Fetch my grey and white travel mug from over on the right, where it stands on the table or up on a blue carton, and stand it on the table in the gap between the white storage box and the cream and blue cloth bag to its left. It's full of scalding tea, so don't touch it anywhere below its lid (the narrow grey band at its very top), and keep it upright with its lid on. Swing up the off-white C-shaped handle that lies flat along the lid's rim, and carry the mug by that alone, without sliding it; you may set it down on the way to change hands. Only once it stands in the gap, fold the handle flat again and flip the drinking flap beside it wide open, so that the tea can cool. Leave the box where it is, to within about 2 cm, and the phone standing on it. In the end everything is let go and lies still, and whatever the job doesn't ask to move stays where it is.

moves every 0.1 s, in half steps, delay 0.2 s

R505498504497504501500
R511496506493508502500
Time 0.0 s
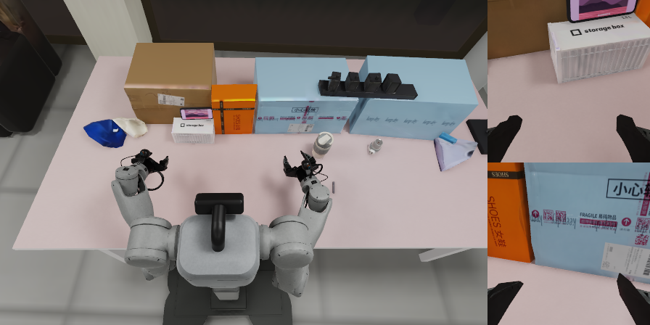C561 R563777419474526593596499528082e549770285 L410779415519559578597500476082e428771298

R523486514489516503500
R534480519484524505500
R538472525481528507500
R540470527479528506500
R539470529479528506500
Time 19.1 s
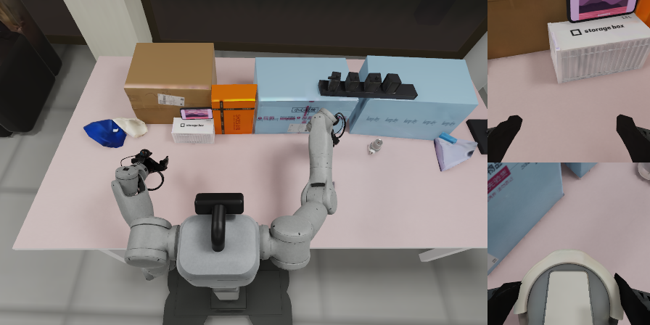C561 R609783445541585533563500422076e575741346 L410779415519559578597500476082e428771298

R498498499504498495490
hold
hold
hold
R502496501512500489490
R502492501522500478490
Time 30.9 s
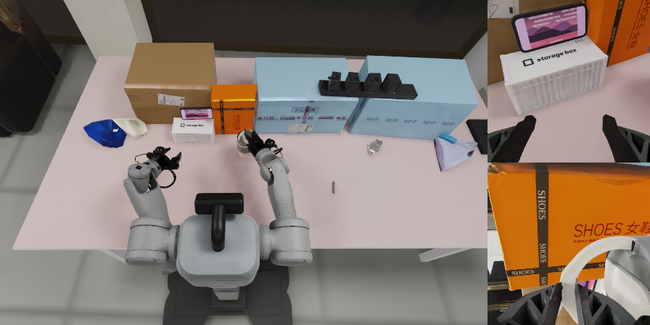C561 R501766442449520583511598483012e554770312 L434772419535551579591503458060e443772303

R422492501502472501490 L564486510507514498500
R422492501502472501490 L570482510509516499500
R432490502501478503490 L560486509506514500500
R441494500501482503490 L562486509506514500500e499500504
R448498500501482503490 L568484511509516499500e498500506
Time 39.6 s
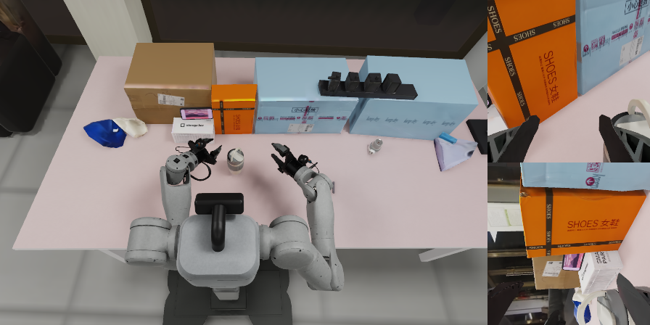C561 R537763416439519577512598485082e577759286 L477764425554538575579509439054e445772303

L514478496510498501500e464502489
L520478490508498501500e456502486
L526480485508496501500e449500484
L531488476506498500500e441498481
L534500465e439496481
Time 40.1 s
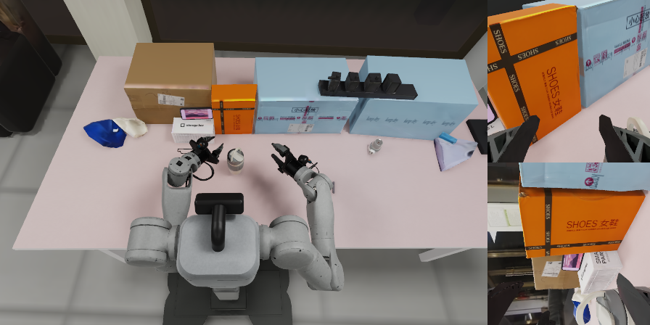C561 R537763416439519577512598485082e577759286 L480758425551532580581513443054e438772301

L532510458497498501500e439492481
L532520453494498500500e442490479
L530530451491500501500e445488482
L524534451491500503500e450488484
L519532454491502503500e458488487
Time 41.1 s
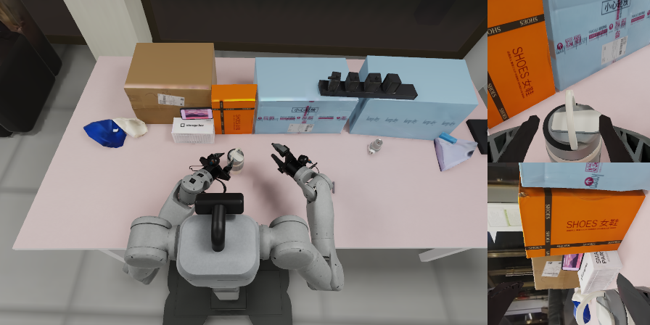C561 R537763416439519577512598485082e577759286 L490766408549539578582509444054e417768294

hold
hold
L508506507500500500475
L516510516498500499475
L524514531498500499485
L528514538
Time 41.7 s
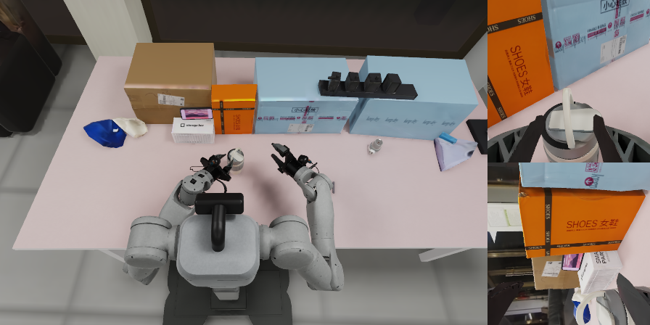C561 R537763416439519577512598485082e577759286 L491767408549539578582509444031e418768295

L521508528
L516506524
L516506524
L516508524
L510502516
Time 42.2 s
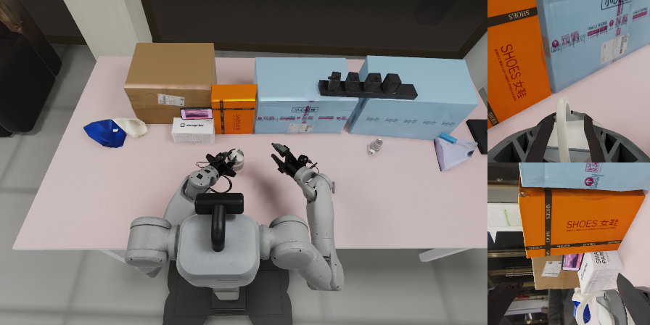C561 R537763416439519577512598485082e577759286 L496771415549540578582508444030e422770301

L507502513e497498516
L507502513e497498516
L507504513
L507504513
L507502513
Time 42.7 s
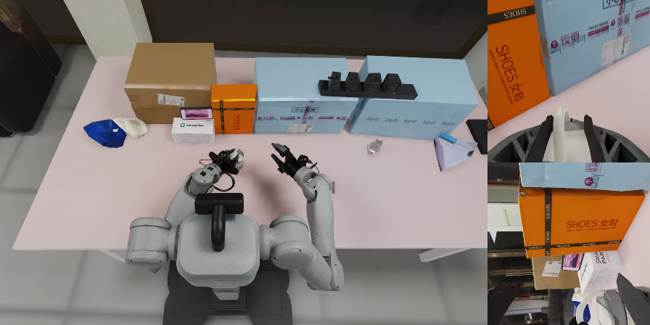C561 R537763416439519577512598485082e577759286 L498772418549540578582508444030e423770304

L507502513
L505500510
L505500506502500501470
L501498504502500501470
L499498502500500500483
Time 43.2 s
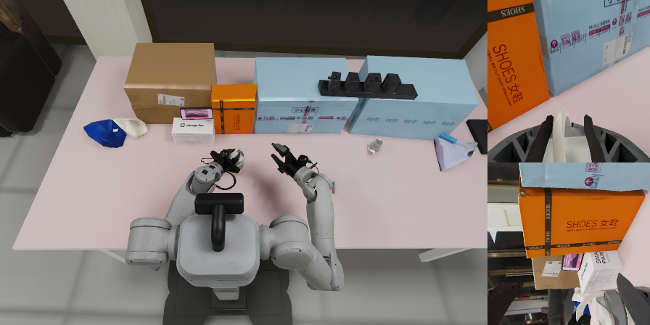C561 R537763416439519577512598485082e577759286 L499773420549539578582509444012e424770306

L499498502500500500493
L499498502500500500493
L499500502500500500493
hold
L500500500
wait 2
L500490500
L497480501
L480464504
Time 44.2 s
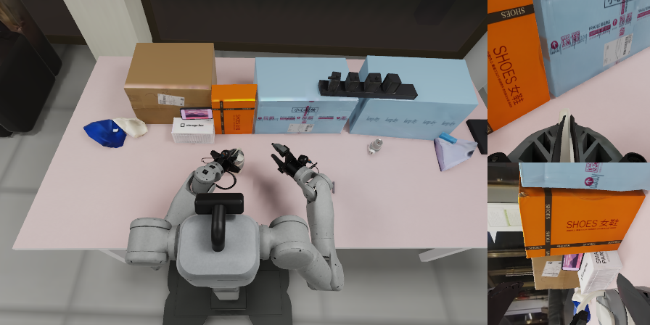C561 R537763416439519577512598485082e577759286 L499773420549540578582509444007e423770307

L462448507
L438462512504494499493
L428480515504492501493
L427498511500494500493
L427498511500494500493
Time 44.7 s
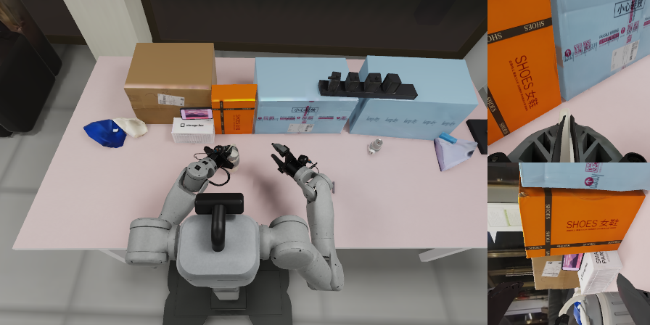C561 R537763416439519577512598485082e577759286 L489766422547540579584509446007e419768307

L424496509502494501493
L424496509502494501493e452482487
L452498506e464486493
L451498508
L441496508502496501493
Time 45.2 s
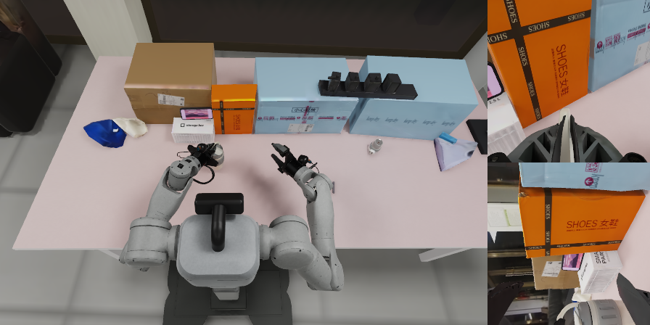C561 R537763416439519577512598485082e577759286 L472766424544540581586509449007e410766303

L419498512501492503493
L452500506
L450498507500496500493
L441496508501496498493
L420498513502492501493
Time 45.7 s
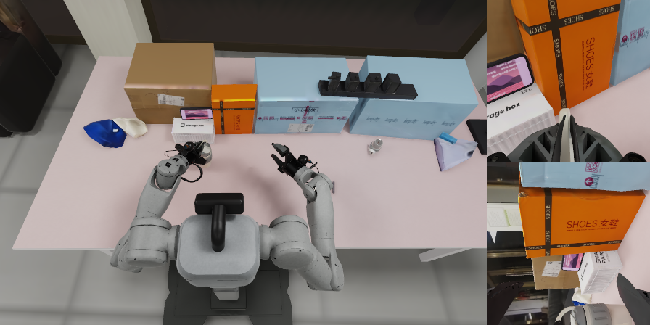C561 R537763416439519577512598485082e577759286 L460766426542540582587508451007e404763301

L452500506
L452500506501496503493e473482493
L441498508500496500493e469478492
L419498512501494503493
L452498506
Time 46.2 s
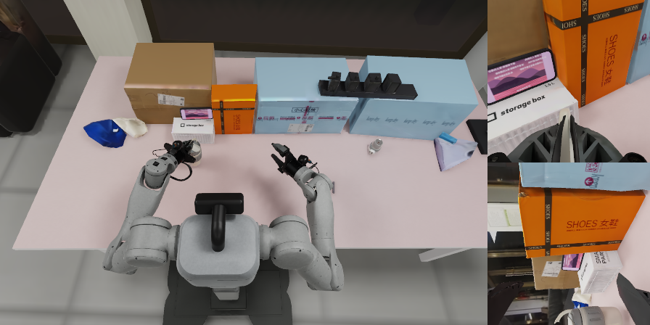C561 R537763416439519577512598485082e577759286 L445766428538540584589508456007e399759299

L450500505499496502493
L441498508500496500493
L420494513502492501493
L452496506
L452498506
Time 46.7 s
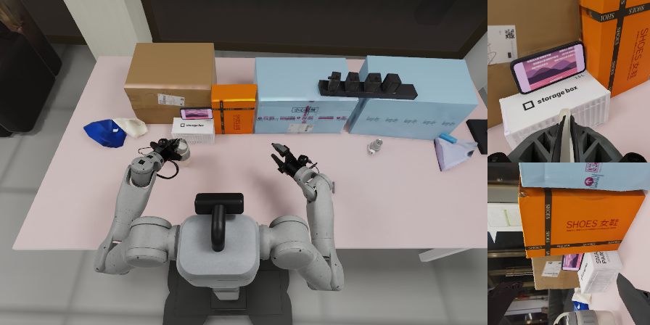C561 R537763416439519577512598485082e577759286 L430766430535540585591508459007e394756297

L441498508502496501493
L418498514501492503493
L453496508
L453496517500496500493
L445494527502494501493
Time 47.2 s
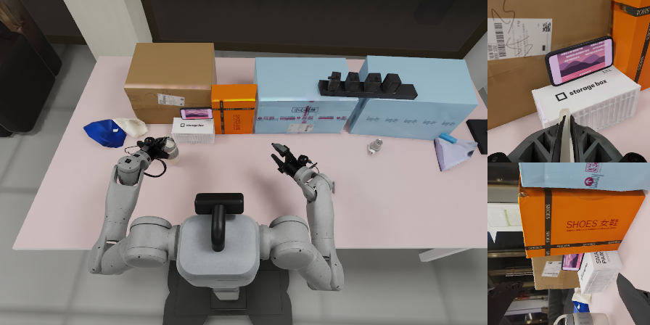C561 R537763416439519577512598485082e577759286 L415767432531540586592508462007e391753298

L428492534502492501493
L443490549502492501493
L453490563502492501493
L466490569504492501493
L477488572504492501493
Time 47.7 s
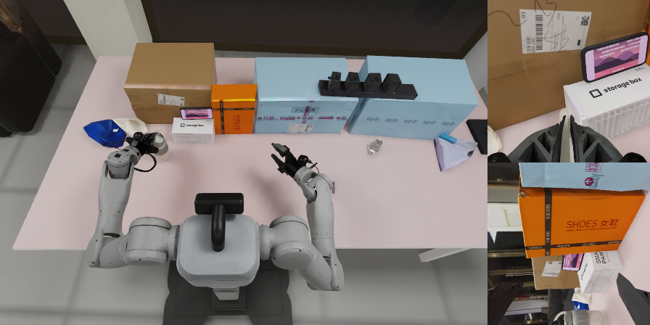C561 R537763416439519577512598485082e577759286 L403768441526541587594508468007e390751305

L490490577502494501493
L497488581503494499493
L500486552
L502486547504496499493
L498494552
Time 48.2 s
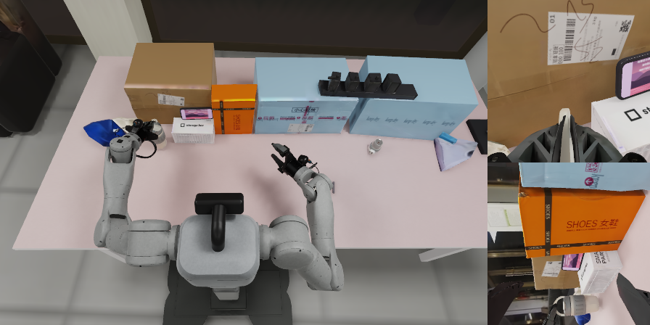C561 R537763416439519577512598485082e577759286 L399768457521540589596508473007e393750320

L501492555502496501493
L501486536
L502494526
L499506523
L502508521
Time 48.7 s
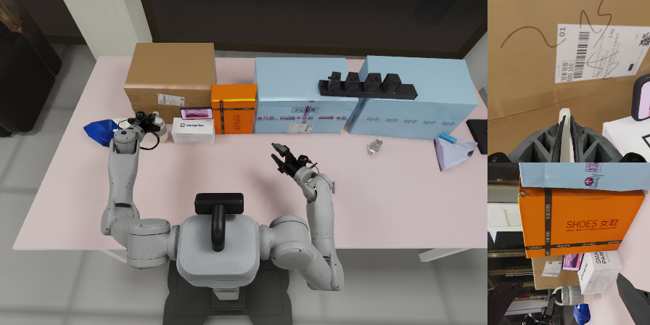C561 R537763416439519577512598485082e577759286 L398768467518540590597509476007e396749329

L501502515
L501502511502498501493
L502504507
L503506505
L501506504
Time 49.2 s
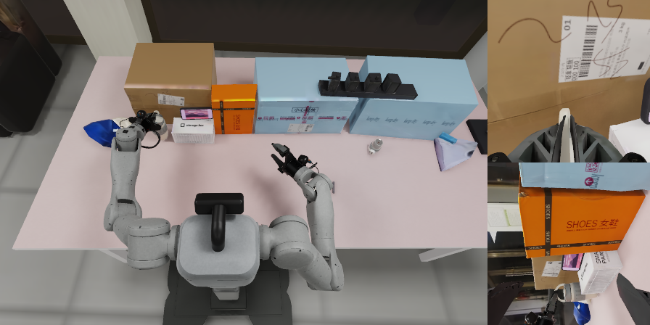C561 R537763416439519577512598485082e577759286 L399772470518540590597509477007e398748332

L500506506
L501508504
L501506503
L500506500
L501506498
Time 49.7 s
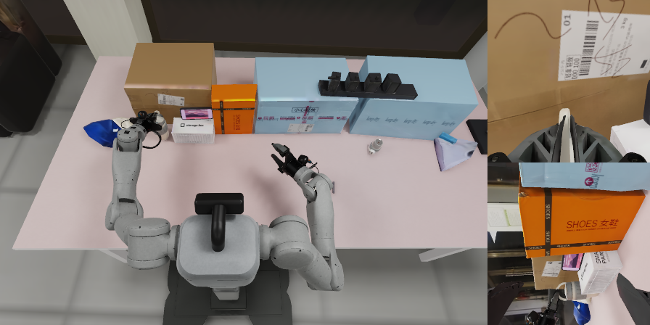C561 R537763416439519577512598485082e577759286 L399772471518539590597509477007e399749332

L501506498
L501506498
L501504498
L501504498
L500504500
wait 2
L500504500500500500523
L500504500500500500523
L500502500500500500518
L500494500
L500494500
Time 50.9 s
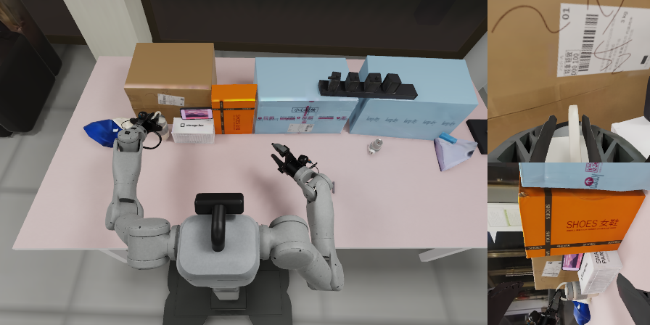C561 R537763416439519577512598485082e577759286 L399774471518540590597509477029e399749332

L500496500
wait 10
L483494493496500499500
L465490485492500498500
L454492492489498496500
L456498505485498495500
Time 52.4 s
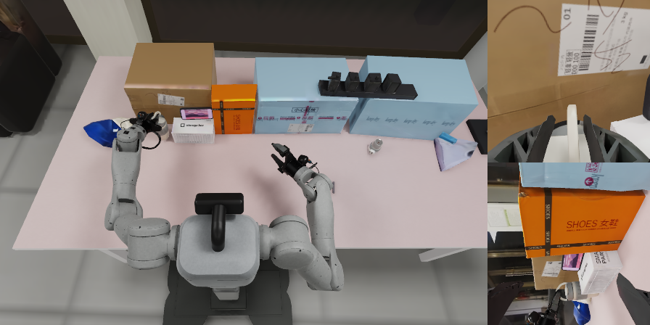C561 R537763416439519577512598485082e577759286 L395773469518543588597507477029e397746334

L462508513483500495500
L464514514485500495500
L472518510490498497500
L481520509494500498500
L492526506
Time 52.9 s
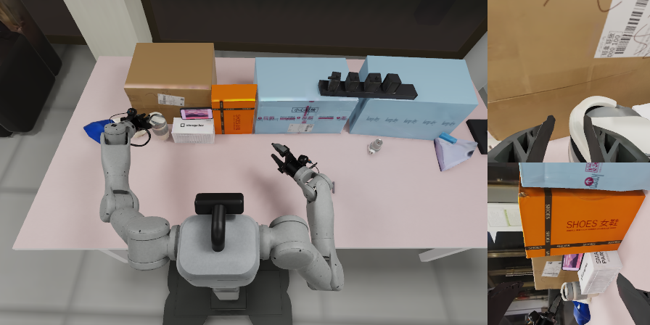C561 R537763416439519577512598485082e577759286 L386776470519552583597500477029e396741338

L496526505
L501516503
L504506499
L504496499
L504490499
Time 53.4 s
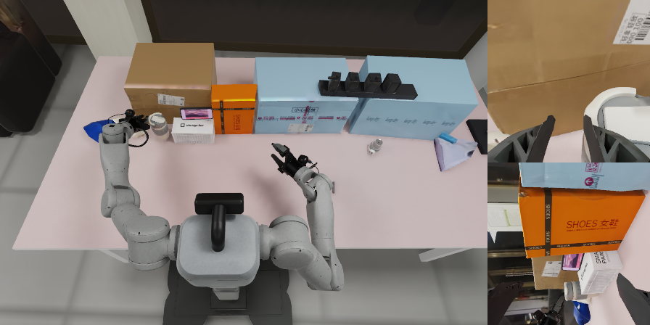C561 R537763416439519577512598485082e577759286 L385780471520552583597500477029e397739341

L502474501
L500464500
L500474500
L500488500
hold
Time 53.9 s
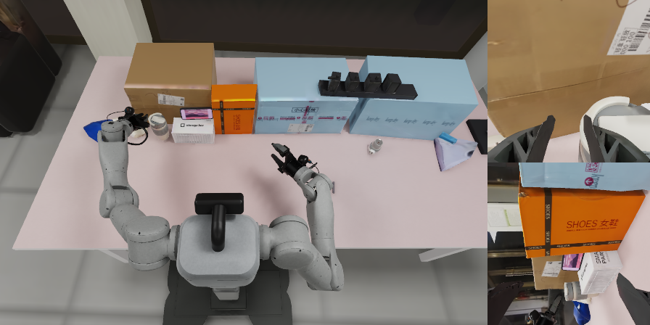C561 R537763416439519577512598485082e577759286 L385775471520553582597500476029e396738341

hold
hold
L509502497502492501470
L517502493506486502470
L535508482508482501483
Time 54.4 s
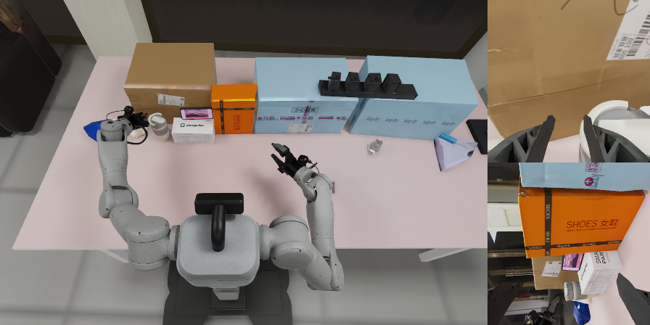C561 R537763416439519577512598485082e577759286 L384774471517553583598500479017e397741339

L541512475510476501500
L551514472511472499500
L555516471511470499500
L555514473513470500500
L555514473513470498500
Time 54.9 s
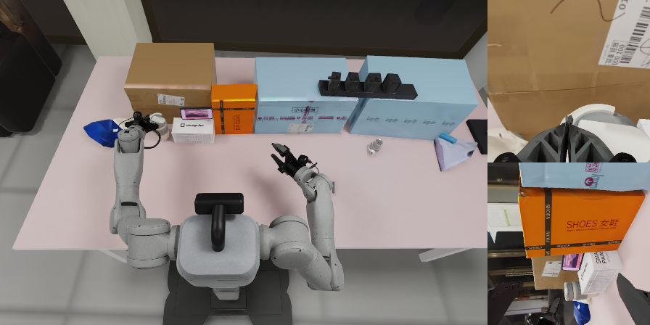C561 R537763416439519577512598485082e577759286 L392774466495544590600503504000e405754329

L555512473513470498500
L555510473513470500500
L554510475513470500500
L555510480511474497500
L542508486507484498500
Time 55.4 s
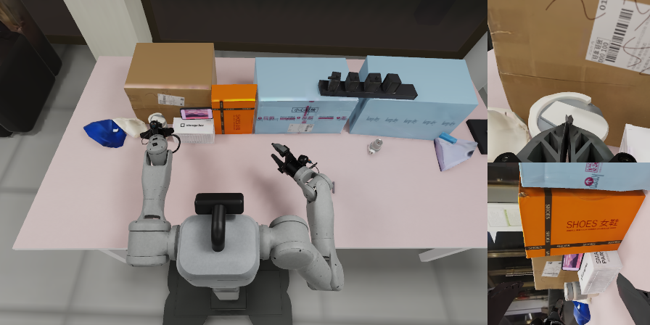C561 R537763416439519577512598485082e577759286 L403775459466531589594502535000e423766322

L528514492506492500500
L517518493508494502500
L519526493506496502500
L516520495504498501500
L514516496504498501500
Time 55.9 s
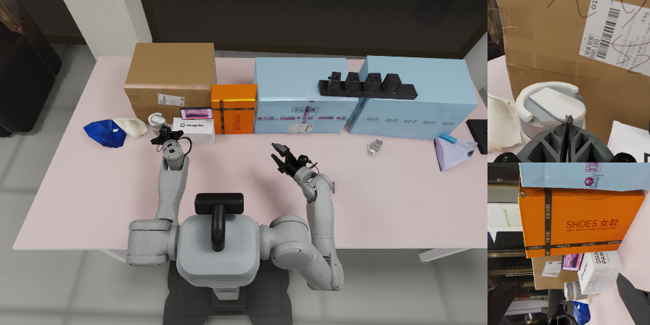C561 R537763416439519577512598485082e577759286 L409778457459525588591500542000e432768320

L511514497503496503500
L514516496503498503500
L513512498504498501500
L509512497
L509508499
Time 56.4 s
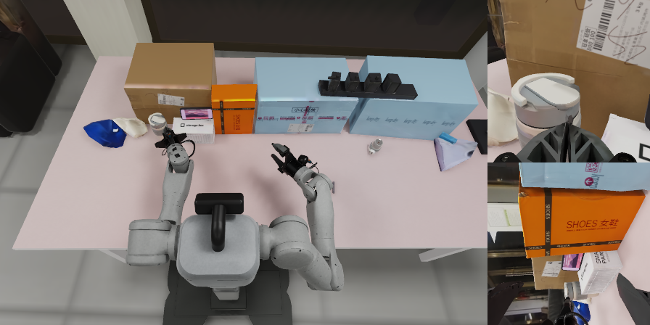C561 R537763416439519577512598485082e577759286 L410781456456521587589500545000e434769319

L506504500
L504502499
L504500501
L504500501
L504500501
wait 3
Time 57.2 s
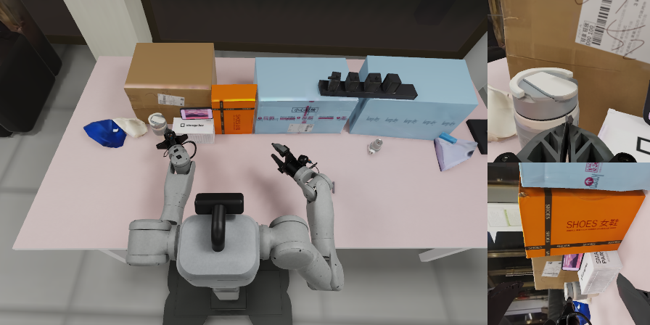C561 R537763416439519577512598485082e577759286 L411782456456522587589500545000e435769320

hold
L496500511
L491502520
L486504531502498501500
L483504534
L486502525
L489492515
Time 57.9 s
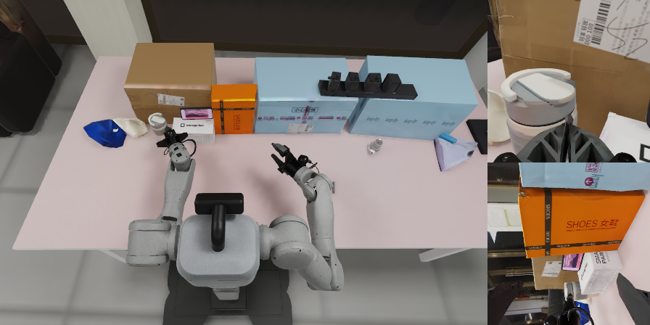C561 R537763416439519577512598485082e577759286 L410784461455521587589500546000e434767323

L487490508
L487488507
L488488505
L490486505
L488482505
